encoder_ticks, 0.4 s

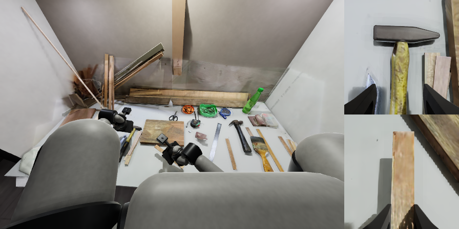R joints 15 19 -49 -124 -13 64 -10, 359 99 61, 35 47 -81, 79 -62 -2, 19. L joints -1 43 -1 -105 35 66 -5, 514 339 82, 41 -4 -91, -15 -99 -2, 43. Torso joints 708. Base. Camera 65 62 672, 70 0 -72, 0 -100 0
2215,2262,1487,642,1899,2774,1935,19,2033,2532,2035,854,2444,2796,1992,43,708,0,0,2048

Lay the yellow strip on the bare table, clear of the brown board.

2186,2299,1426,694,1879,2697,1899,6,1858,2486,1897,1080,2357,2804,1883,44,708,0,0,2047
